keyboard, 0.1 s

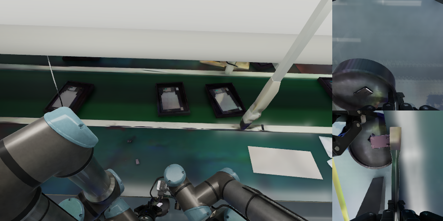R 93 915 193, 17 99 -3, 19 0 98, 9. L -58 973 177, 4 82 56, -100 3 1, 6. Camera 935, 2 78 62, 100 -2 0

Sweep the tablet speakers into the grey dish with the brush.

R> a2 r11 w4 q1 x9 L> x6
